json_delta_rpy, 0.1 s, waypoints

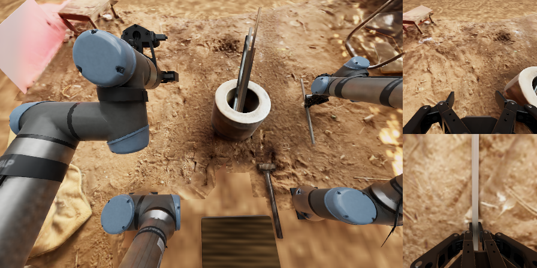R 553 -581 17, -1 1 -100, -17 -98 0, 16. L 433 260 372, 65 0 -76, 0 -100 -1, 87. Camera 49 124 749, 40 -2 -91, -3 -100 1

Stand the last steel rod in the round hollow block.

{"right": {"position": {"x": 0.1, "y": 1.1, "z": 9.5}, "rotation": {"roll": -0.1, "pitch": -0.1, "yaw": -0.1}, "grip": 0.00}, "left": {"position": {"x": 0.1, "y": -0.5, "z": 0.2}, "rotation": {"roll": -0.1, "pitch": -0.1, "yaw": 0.0}}}
